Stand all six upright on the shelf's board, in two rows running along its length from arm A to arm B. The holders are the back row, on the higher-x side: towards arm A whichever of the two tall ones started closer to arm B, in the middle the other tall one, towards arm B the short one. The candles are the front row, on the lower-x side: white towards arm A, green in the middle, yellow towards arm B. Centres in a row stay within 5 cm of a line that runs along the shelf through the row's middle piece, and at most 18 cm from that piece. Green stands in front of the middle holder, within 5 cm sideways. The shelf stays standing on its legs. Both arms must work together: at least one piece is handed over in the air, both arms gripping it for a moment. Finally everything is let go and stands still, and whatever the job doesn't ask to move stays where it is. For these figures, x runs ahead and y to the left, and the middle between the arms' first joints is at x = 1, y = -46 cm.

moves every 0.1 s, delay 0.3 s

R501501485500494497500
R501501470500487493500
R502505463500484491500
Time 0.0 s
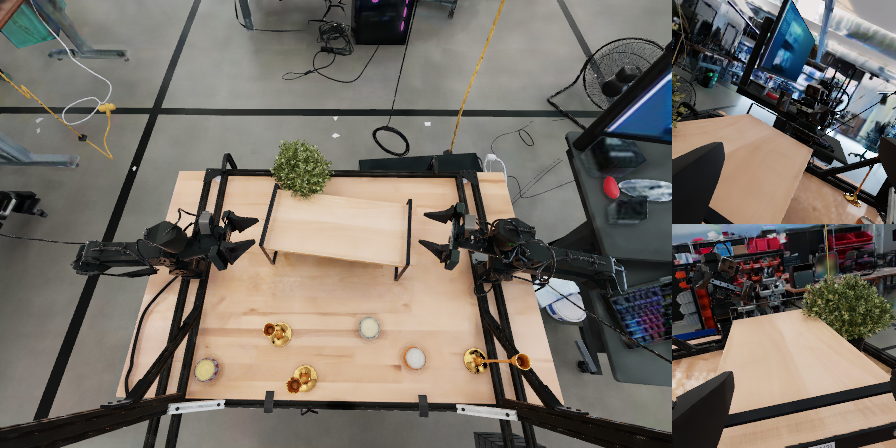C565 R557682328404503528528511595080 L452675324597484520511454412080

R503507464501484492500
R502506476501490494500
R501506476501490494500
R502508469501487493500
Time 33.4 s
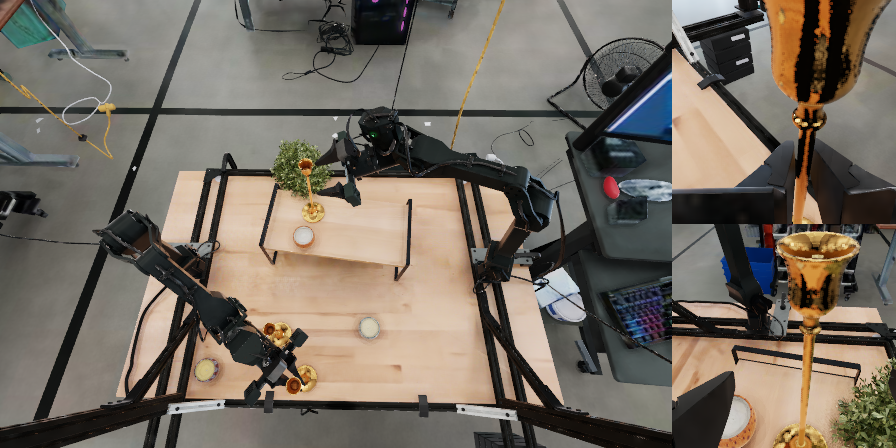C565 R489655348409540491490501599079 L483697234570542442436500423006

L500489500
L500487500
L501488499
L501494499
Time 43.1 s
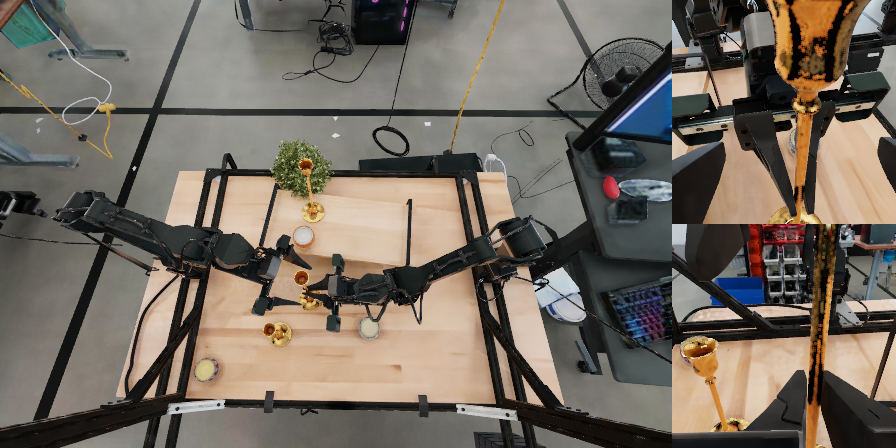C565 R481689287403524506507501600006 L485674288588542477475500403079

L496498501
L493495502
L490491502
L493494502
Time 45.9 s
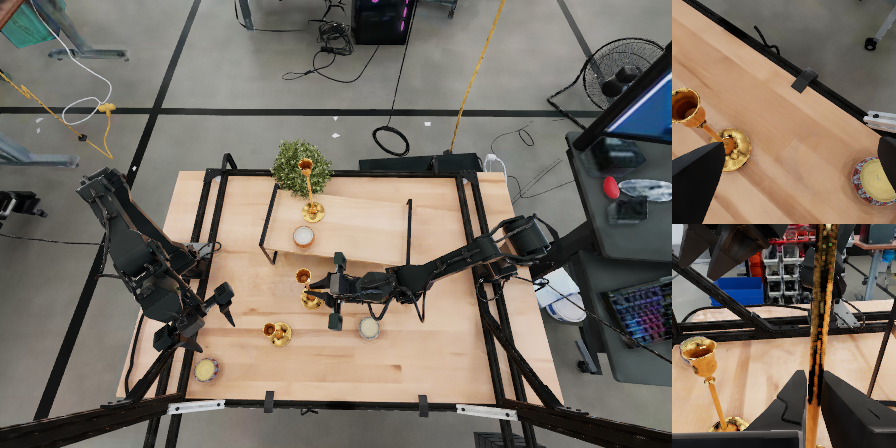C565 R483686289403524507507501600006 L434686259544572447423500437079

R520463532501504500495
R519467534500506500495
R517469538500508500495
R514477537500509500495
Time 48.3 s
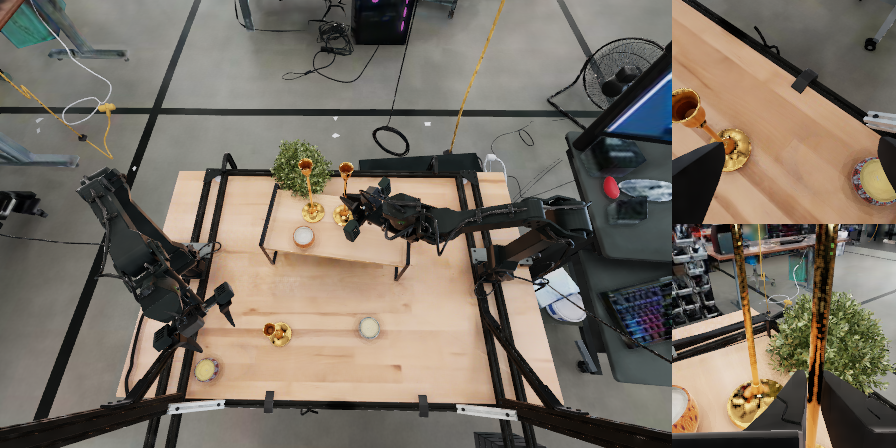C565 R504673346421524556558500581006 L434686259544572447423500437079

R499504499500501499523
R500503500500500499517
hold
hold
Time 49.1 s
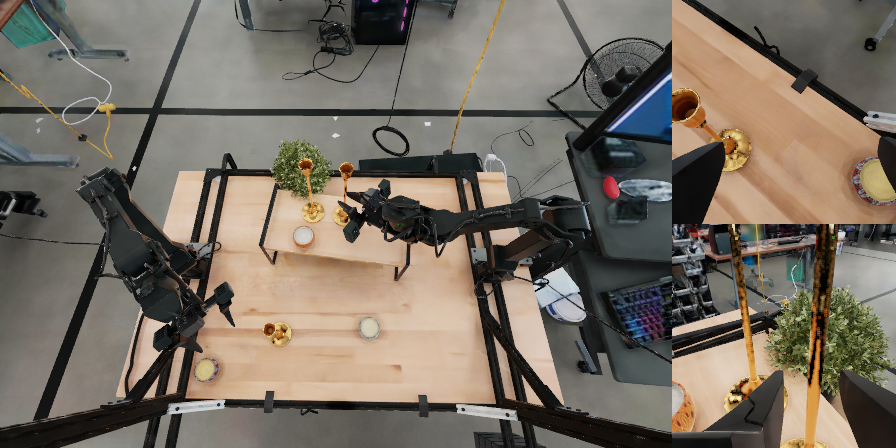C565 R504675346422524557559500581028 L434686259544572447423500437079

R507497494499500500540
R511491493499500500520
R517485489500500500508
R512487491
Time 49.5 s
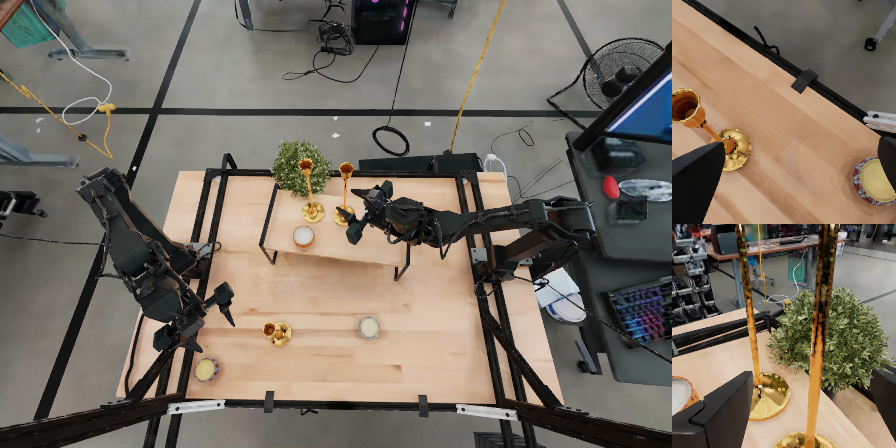C565 R506674344421524557558500581066 L434686259544572447423500437079

R504496497
hold
hold
hold
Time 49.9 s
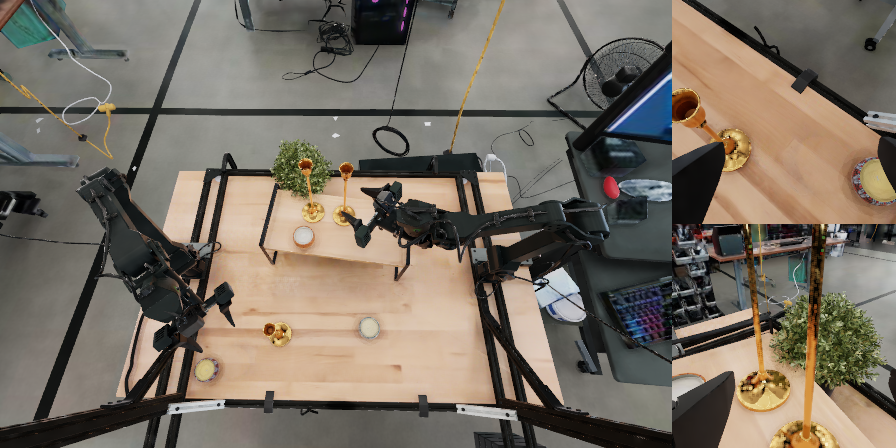C565 R511670341421524557558500581079 L434686259544572447423500437079

hold
R505504487498495497500
R510507472496490495500
R511511464496487493500
R510513465496487493500
R508510475497490495500
R507510474497490494500
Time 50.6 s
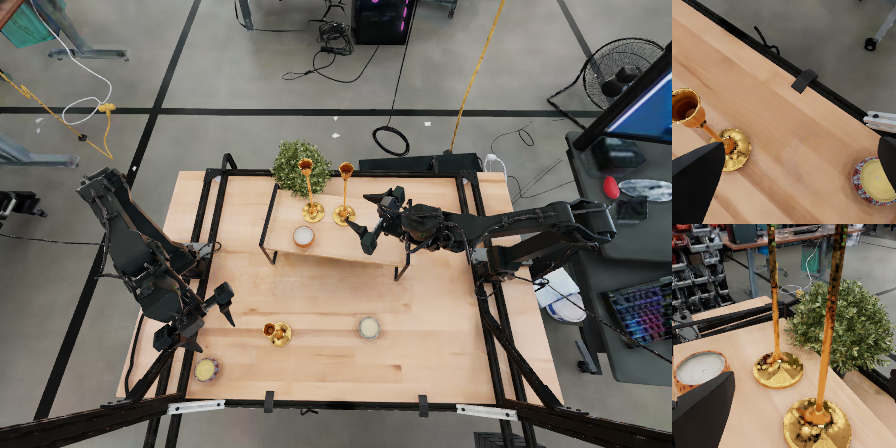C565 R514672332417531547549501587079 L434686259544572447423500437079

R508511470497489492500
R506510474498490493500
R506510474497491493500
R507512469497490492500
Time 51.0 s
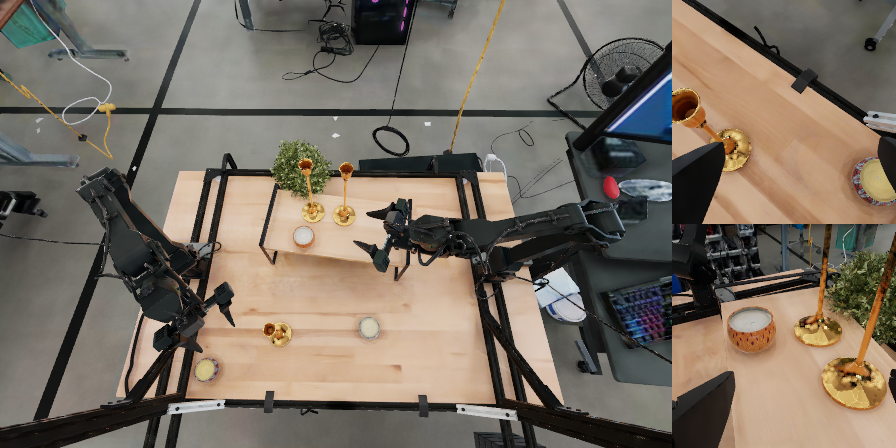C565 R517676323415539535538500592079 L434686259544572447423500437079

R506510473498491493500
R505510474498491493500
R505512470498491491500
R505511473498492491500
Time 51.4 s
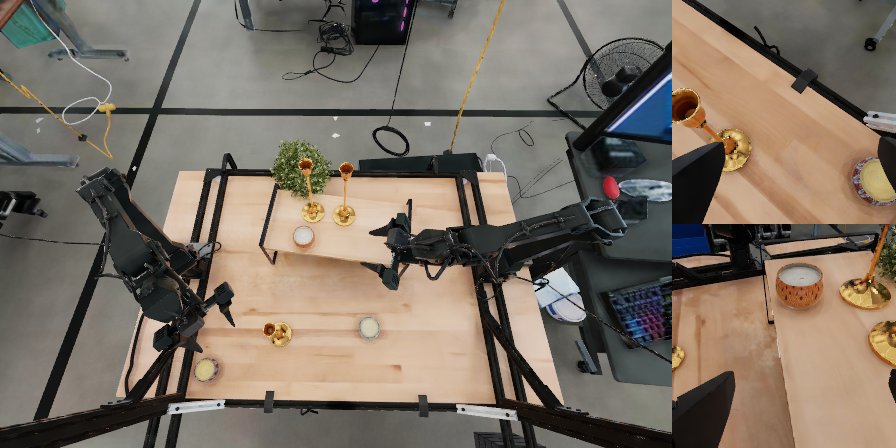C565 R520681310416550520523501597079 L434686259544572447423500437079

R504512474498493490500
R504514471498493488500
R504513475499494490500
R503514476499494489500
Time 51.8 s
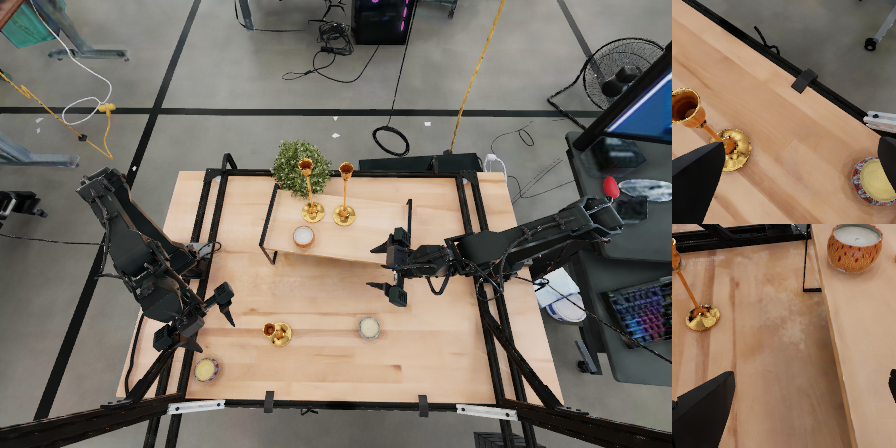C565 R522685300420559511514501599079 L434686259544572447423500437079

R503518473499493486500
R503514480499495490500
R504517482500494491500
R505524479501491488500
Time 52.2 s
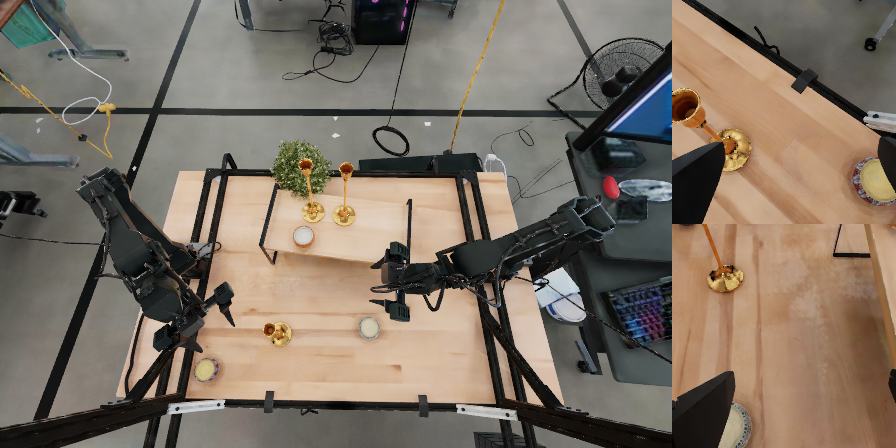C565 R523691290430572504506501600079 L434686259544572447423500437079

R504517484500493491500
R505517486500491493500
R506523485501487492500
R509531482502483490500
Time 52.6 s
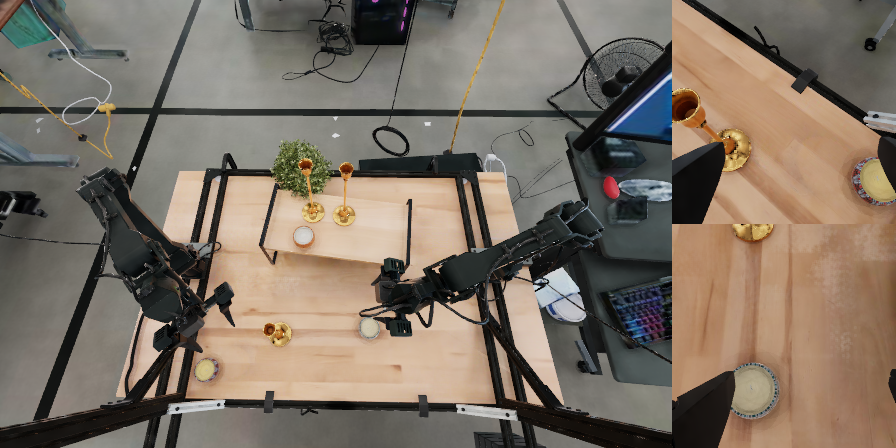C565 R525699282442582497496501600079 L434686259544572447423500437079

R508529484502484492500
R505519491501490495500
R504516493501492497500
R503515493501493497500
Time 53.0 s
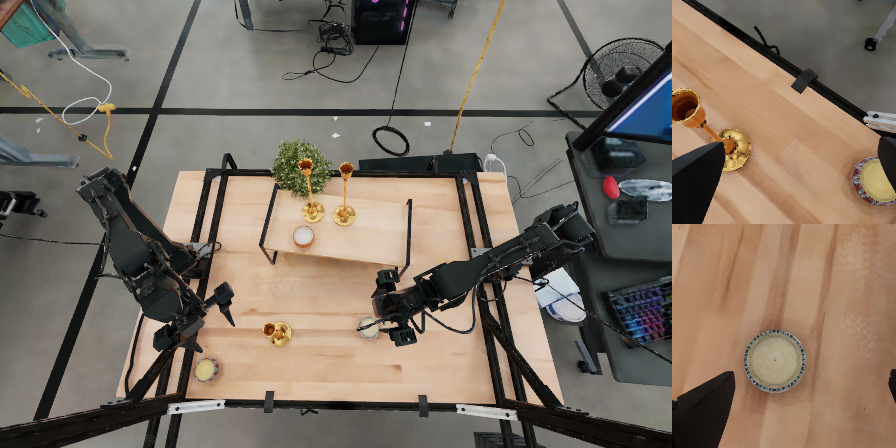C565 R528708276453588488479502598079 L434686259544572447423500437080

R504516493501493497500
R503512495501494498500
R502508497501496499500
R500507498501497499500
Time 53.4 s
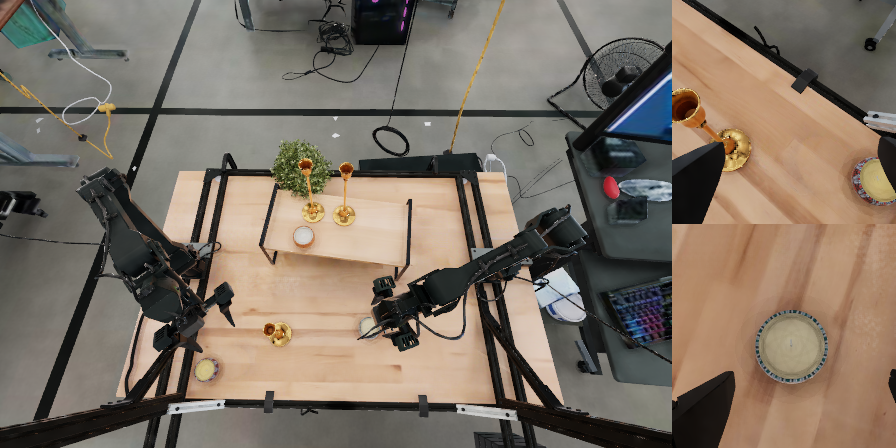C565 R530715273459590485468501595079 L434686259544572447423500437080

R500506498
R500506498500498499500
R500505498
R500505498
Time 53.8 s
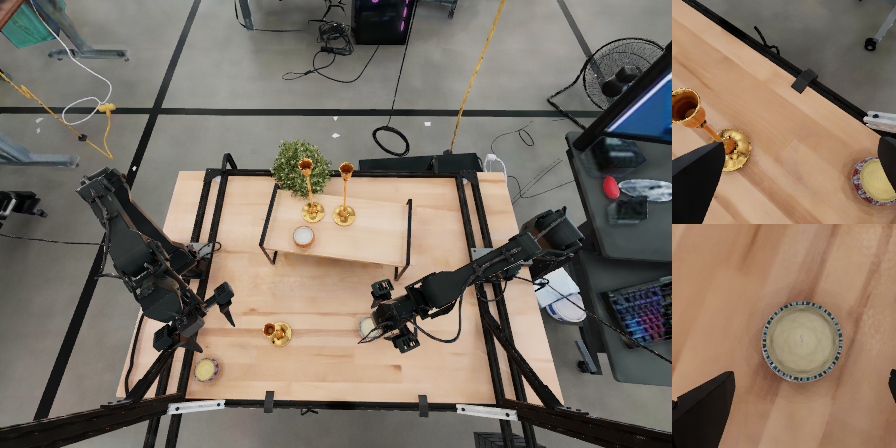C565 R530718272461591484463501593079 L434686259544572447423500437080

R499505498500499500500
R499505499
R500503500
hold
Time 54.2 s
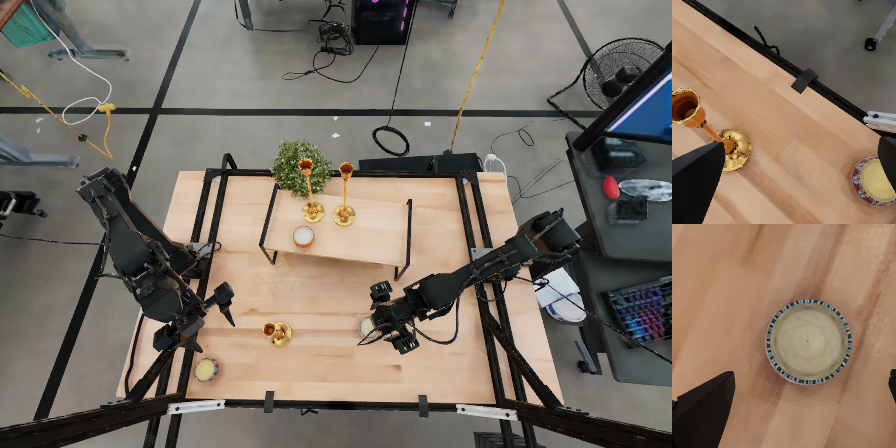C565 R530720271462591483461502592079 L434686259544572447423500437080

hold
hold
R495508499
R489516498
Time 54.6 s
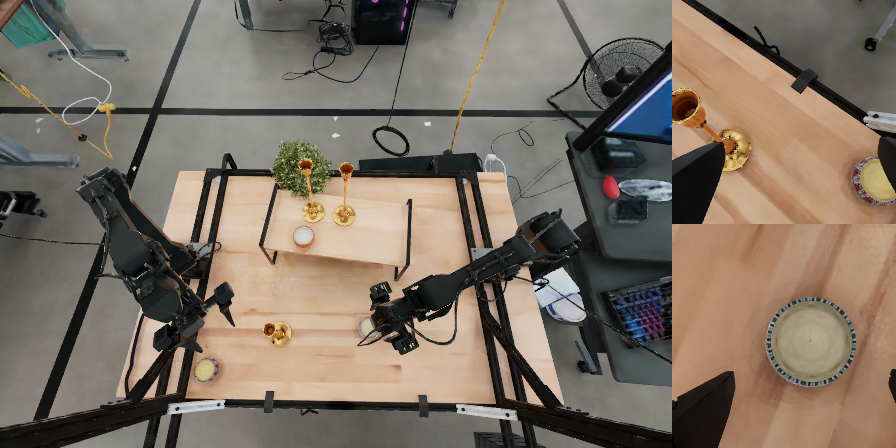C565 R530721271462591483461502592079 L434686259544572447423500437080

R488521497
R489520497
R491517497
R493514497
R495511499
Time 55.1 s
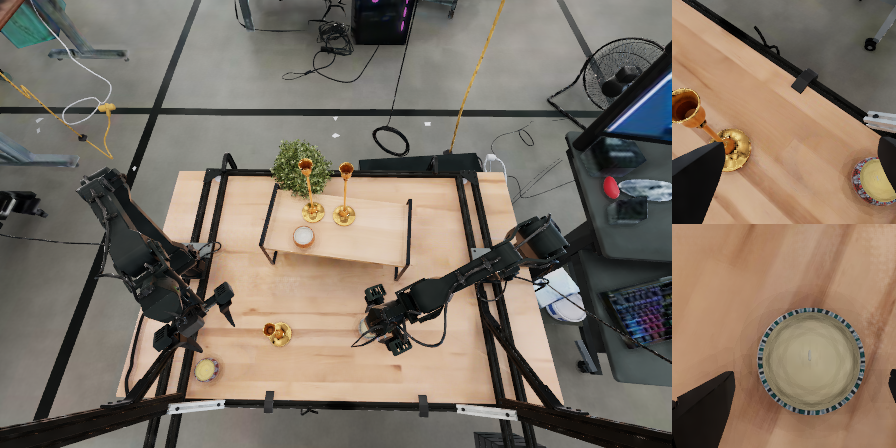C565 R527728270463591483461502592079 L434686259544572447423500437080

R497509498
R498504499501499500460
R500501500501499500460
R499500500500500500460
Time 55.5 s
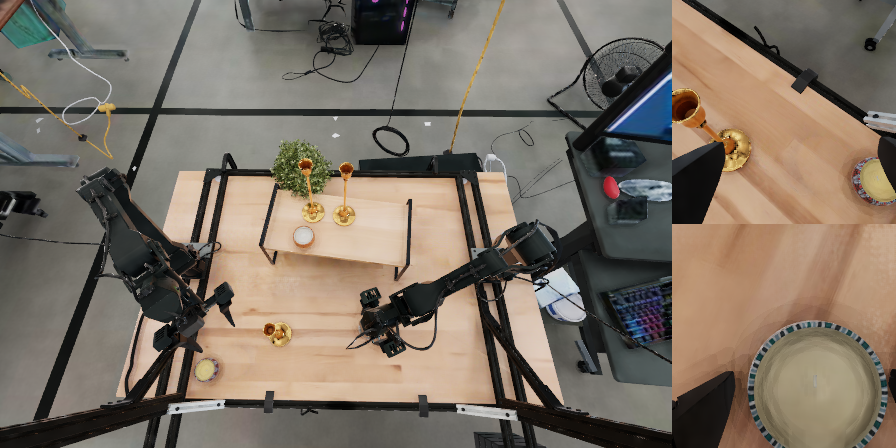C565 R524733269462591483461502592079 L434686259544572447423500437080

R499500500500500500460
R500500500500500500460
R500500500500500500460
R500493500
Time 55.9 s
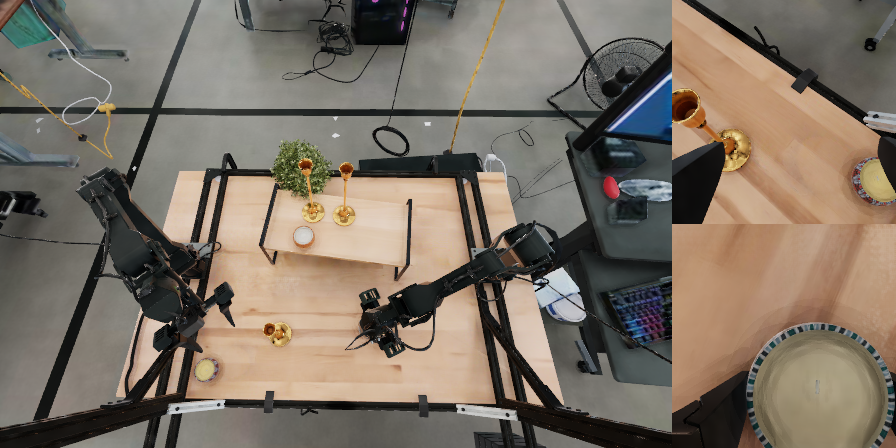C565 R524734269463591483460501592063 L434686259544572447423500437080

R500487500
R499476499
R499469499
R499479500
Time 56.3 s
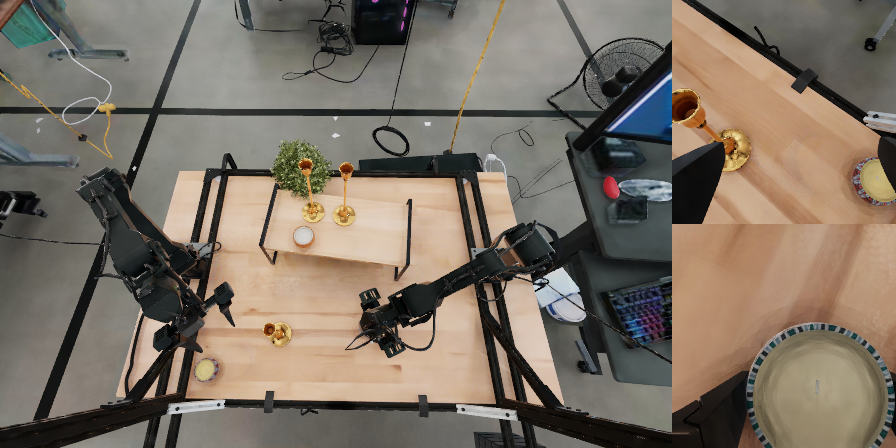C565 R524733269463591483460501592063 L434686259544572447423500437080

R500493500
hold
hold
hold
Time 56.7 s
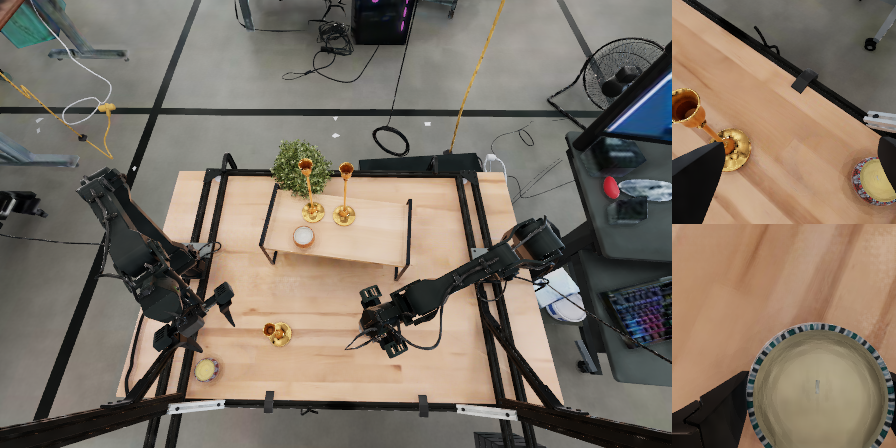C565 R524724269463591483460501592063 L434686259544572447423500437080

hold
R496487508500505500490
R493473516500510500490
R489463524499515500490
R487460528499517500490
R485460531500519500490
R486460532500519500490
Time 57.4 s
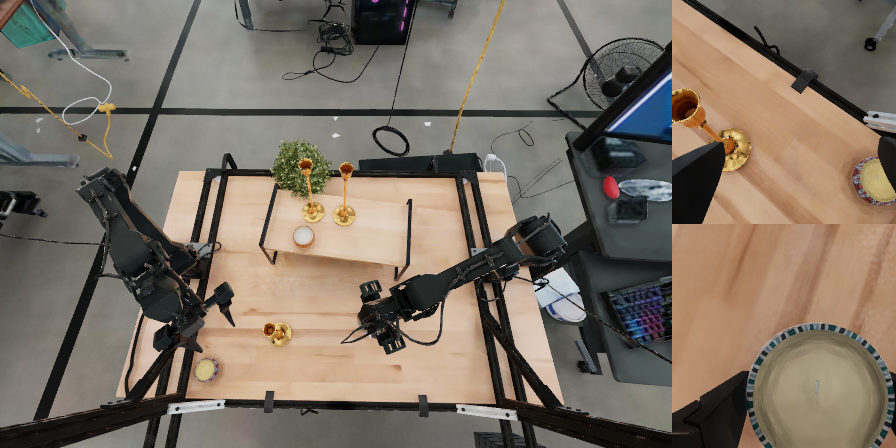C565 R522717273462591486468502595063 L434686259544572447423500437080

R486461533500518500490
R486462534500517500490
R486465536500516500490
R486467537500515500490
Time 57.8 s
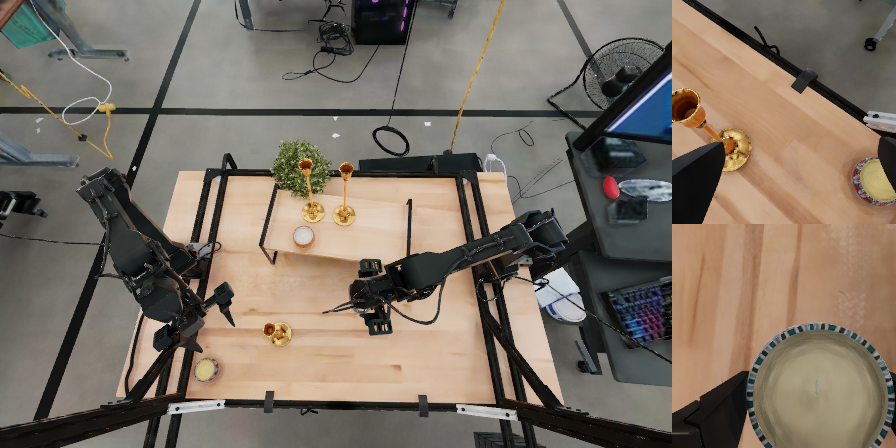C565 R515702285460591496493502600063 L434686259544572447423500437080

R487476537500514500490
R489483535500513500490
R491489528500510500490
R491495529500512500490
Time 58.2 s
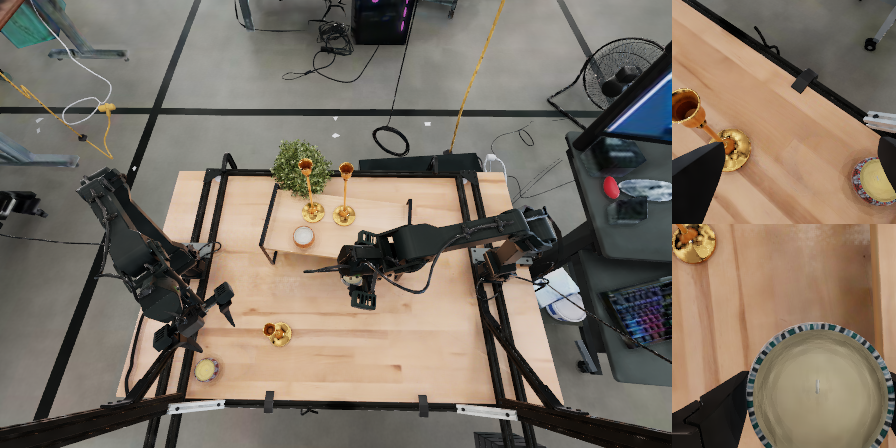C565 R509688299460591505515502599063 L434686259544572447423500437080

R489499533500516500490
R492500525500512500490
R494507520500511500490
R493514522500512501490
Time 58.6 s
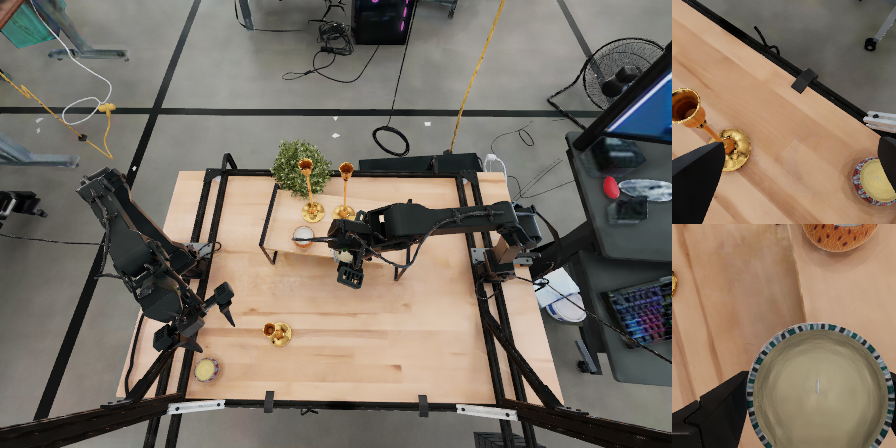C565 R505685312461591511531501595063 L434686259544572447423500437080

R495520519500510500490
R497520509500505500490
R499517501
R500514501
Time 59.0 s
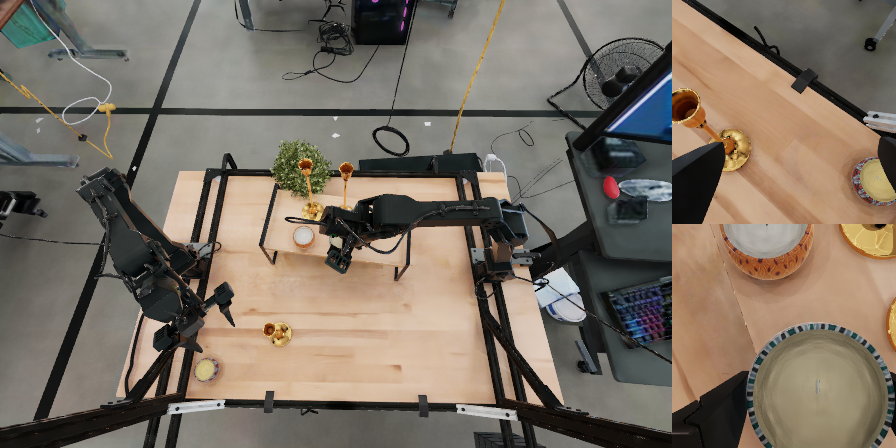C565 R502689321464591518547501588063 L434686259544572447423500437080

R500509501
R500507500
R500505500
R500504500
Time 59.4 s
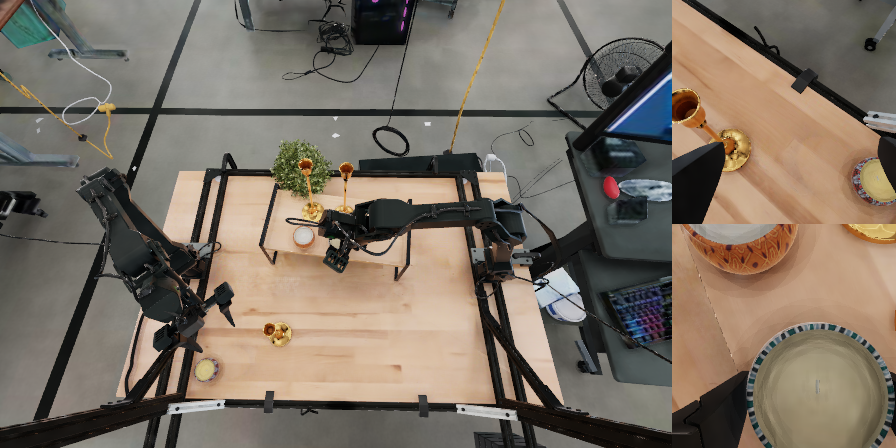C565 R502696322465592519549501587063 L434686259544572447423500437080

R500502500500500500518
R501502500500500500518
R501501500500500500516
hold
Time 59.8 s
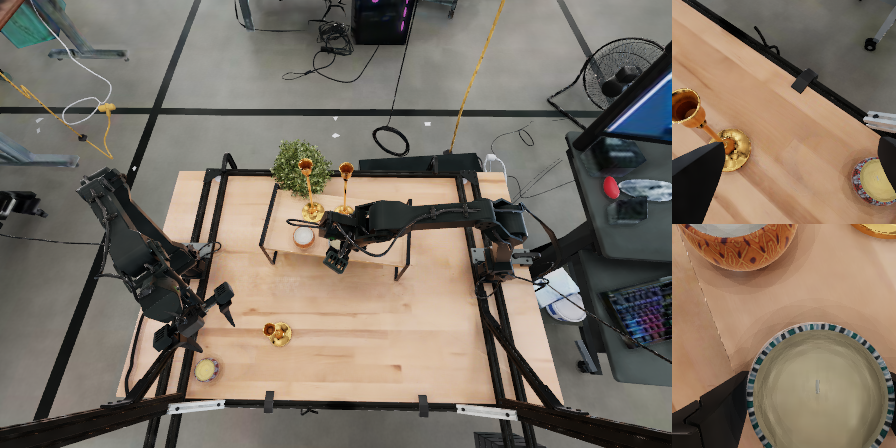C565 R502697322464591519549501587063 L434686259544572447423500437080

hold
hold
hold
R501493499
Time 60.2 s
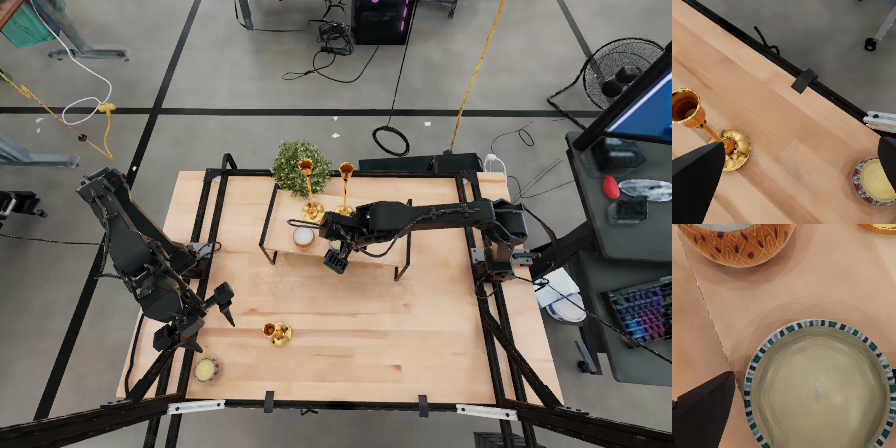C565 R502697322464591519549501587079 L434686259544572447423500437080

R502486498
R504473498
R505466497
R504477498
R501493500
hold
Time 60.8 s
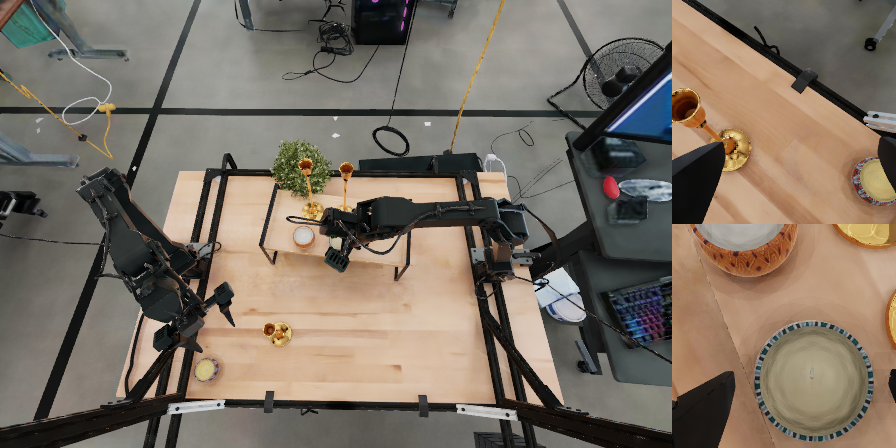C565 R503690322464591519549501587079 L434686259544572447423500437080

hold
hold
hold
R497489491502499504500
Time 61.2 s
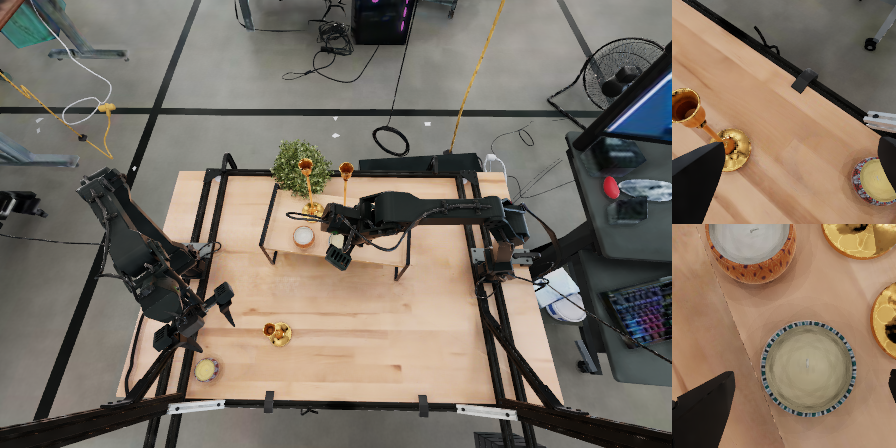C565 R504686321464591519549501587079 L434686259544572447423500437080

R495479482504497508500
R490482472506495512500
R486492469507494513500
R489500477505496508500
R488505479504496508500
R485509477504496511500
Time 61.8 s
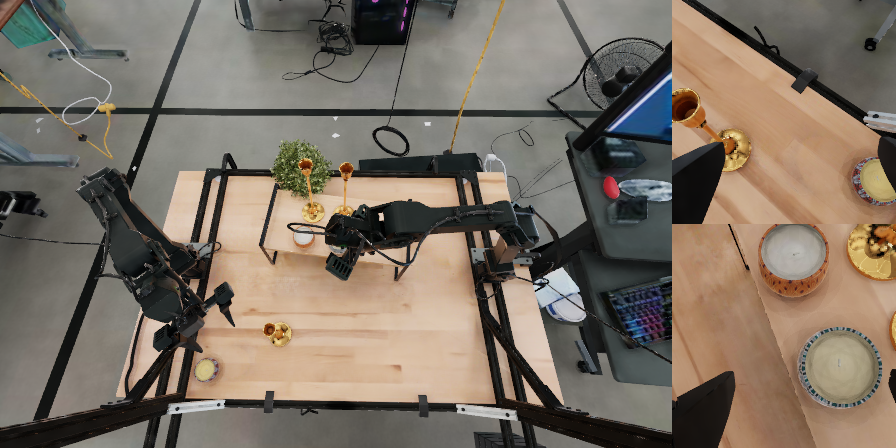C565 R501680313453585522545501589079 L434686259544572447423500437080

R486510477504496509500
R486511478504496509500
R484513477504496511500
R487513478503497509500
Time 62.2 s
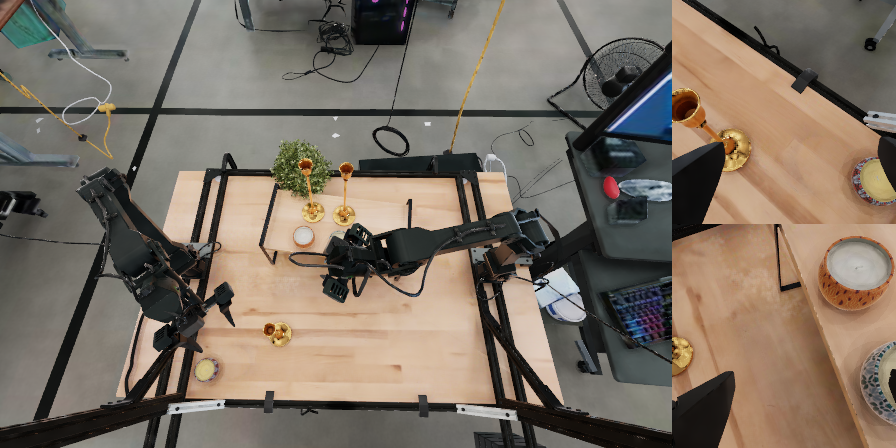C565 R495683303440577524539502592079 L434686259544572447423500437080

R486513479503497508500
R484515477504496510500
R487514480504497508500
R487515480503497508500
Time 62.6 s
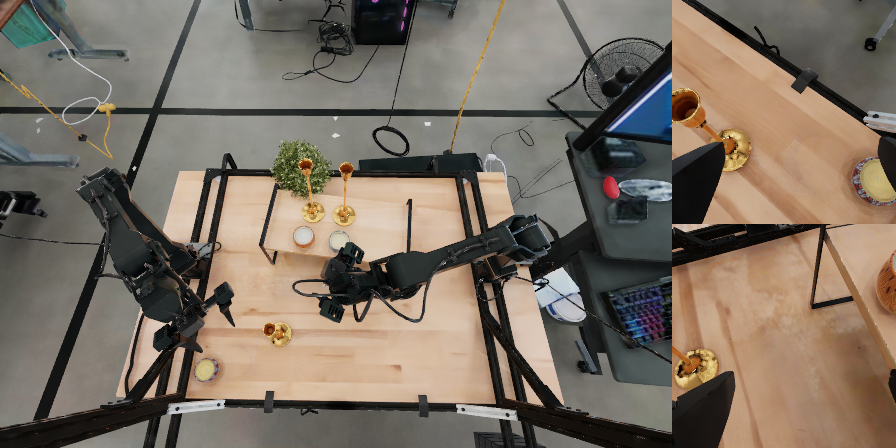C565 R490688295430567524534502594079 L434686259544572447423500437080

R484516477503497510500
R486515480503497508500
R487515480503497508500
R483516479503497510500
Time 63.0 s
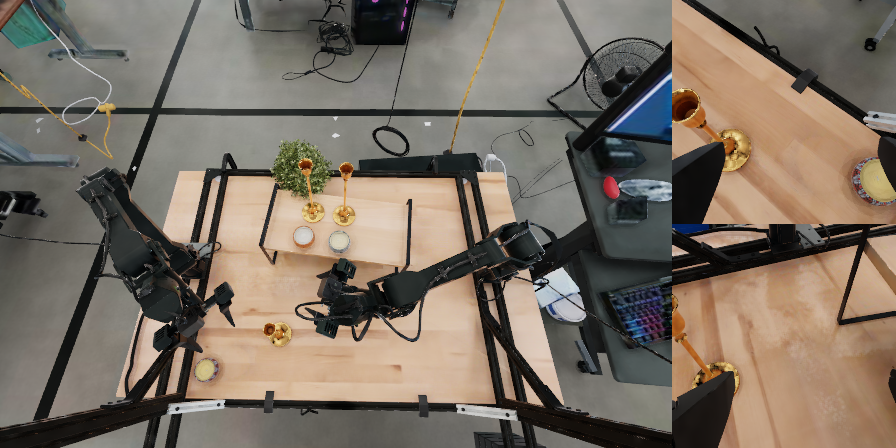C565 R484694286421556524530502595079 L434686259544572447423500437080

R486515480502497508500
R487515480502497508500
R485515480503498509500
R487515481503498508500
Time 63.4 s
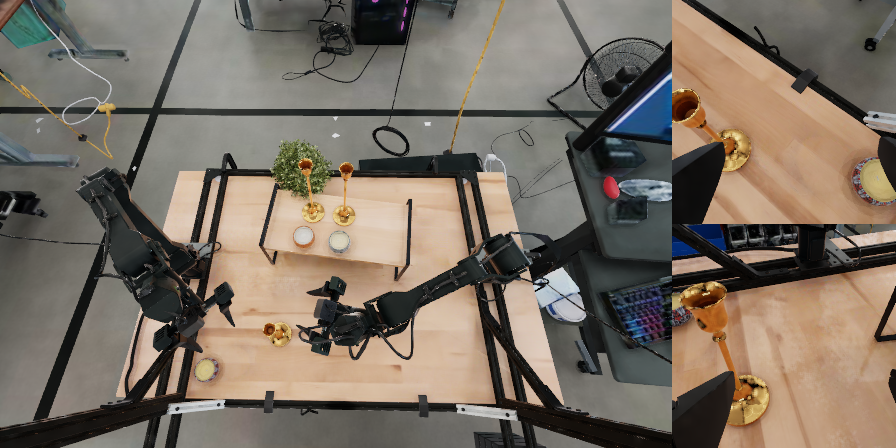C565 R479701277413545522525501597079 L434686259544572447423500437080

R489512485502498506500
R489509488501498506500
R491508489501498505500
R493507492501499504500
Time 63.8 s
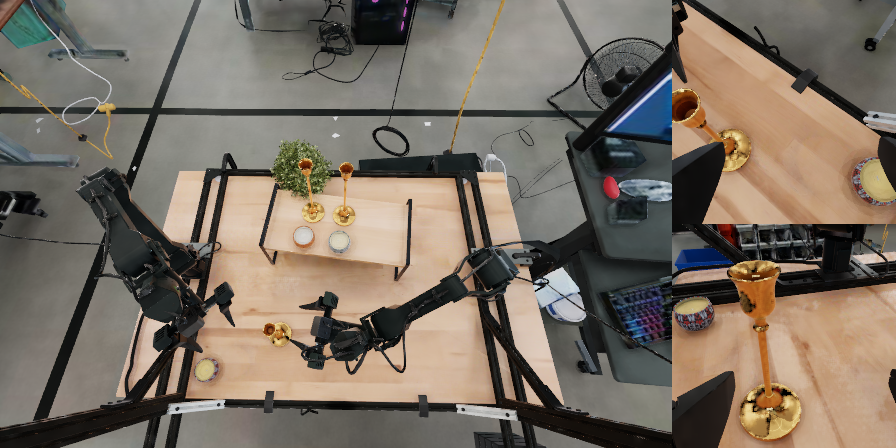C565 R474707270408535520521500598079 L434686259544572447423500437080

R495504494
R496503496500500502500
R496503496500499502500
R496504497
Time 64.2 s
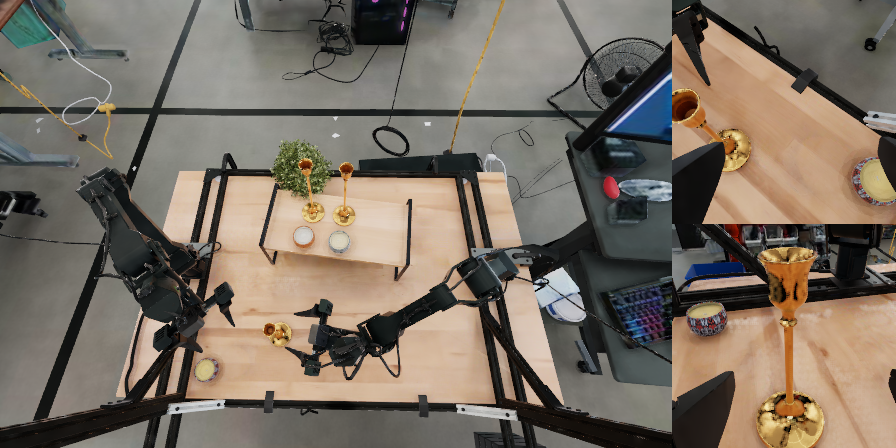C565 R470710266406529518519501598079 L434686259544572447423500437080

R497503497501499501500
R497502497
R496503497500500502500
R497503497
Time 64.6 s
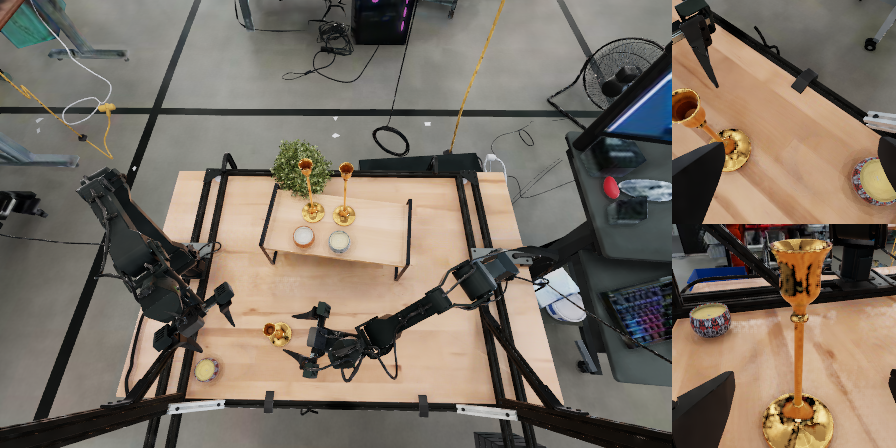C565 R469711265405527518519501598079 L434686259544572447423500437080

R498501499
R499500500
hold
hold
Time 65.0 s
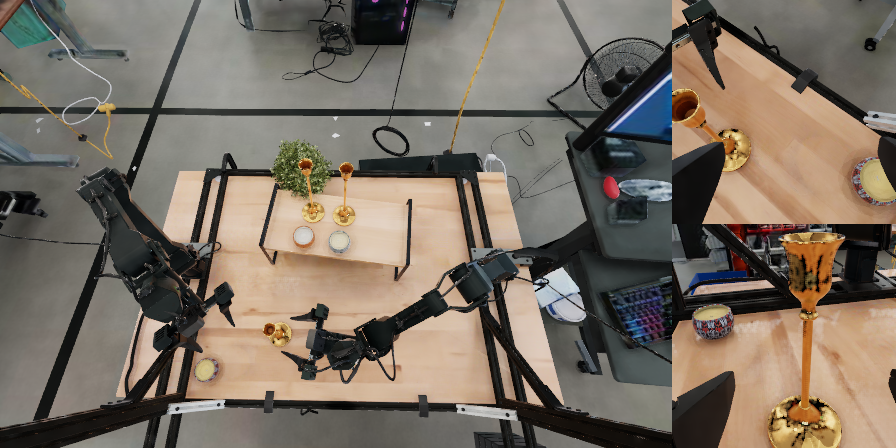C565 R468712264405525518519501598079 L434686259544572447423500437080

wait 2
R489501503501500500478
R478500505501499500478
R476501505500499500471
R480504504500500500483
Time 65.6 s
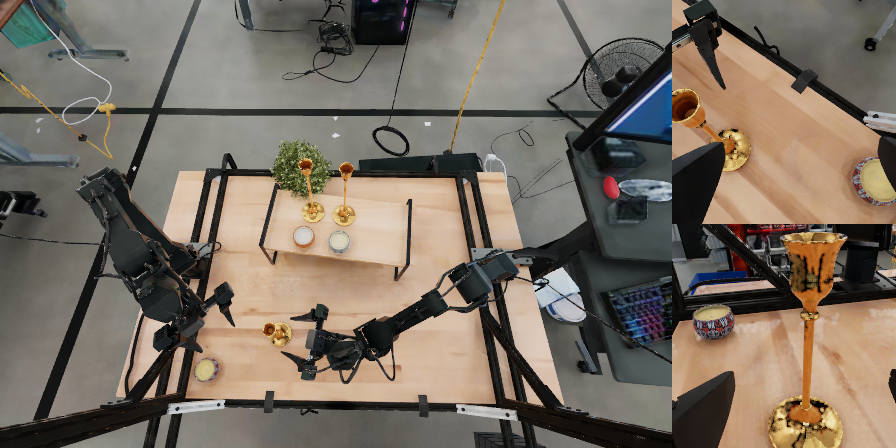C565 R467713264405524518519501598075 L434686259544572447423500437080

R485504503500500500482
R489503502500500500491
R495501500500500500461
R498500500500500500465
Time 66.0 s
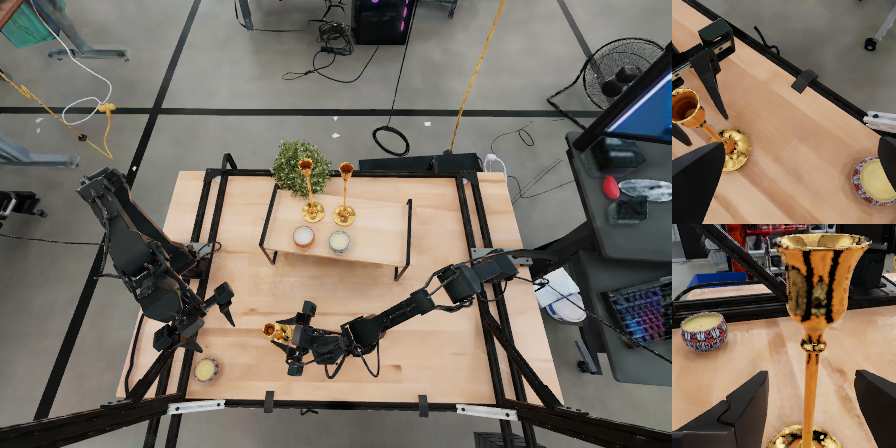C565 R459714266405524518519500598041 L434686259544572447423500437080

R500501499500500499478
R500500499500500500495
R500500499500499500495
R500501500500499500495
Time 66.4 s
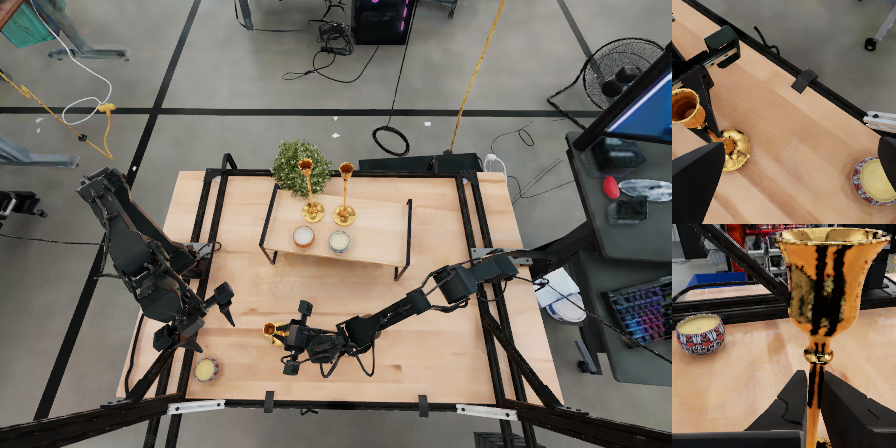C565 R457714266405524518518500598006 L434686259544572447423500437080

R500494500
R501488500
R500476500
R500468499
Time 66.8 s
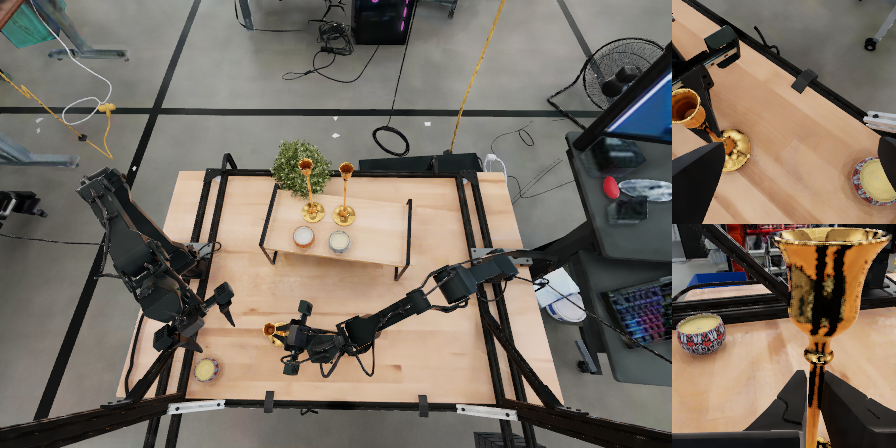C565 R457714266405525518518500598006 L434686259544572447423500437080

R500478500
R500490499
hold
hold
